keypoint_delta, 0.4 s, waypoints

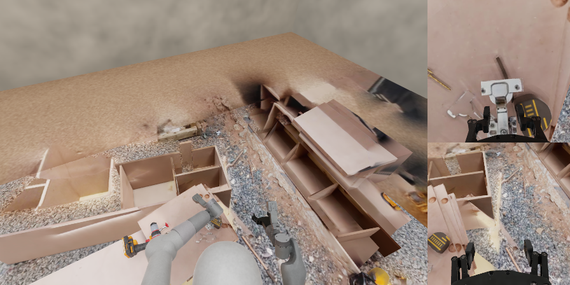R 272 1099 530, -11 58 81, 99 0 13, 70. L -17 1290 580, -17 97 17, 71 0 71, 40. Camera 1403, 1 72 69, 100 -2 0

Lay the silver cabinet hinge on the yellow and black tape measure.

L532500504485499477536499541
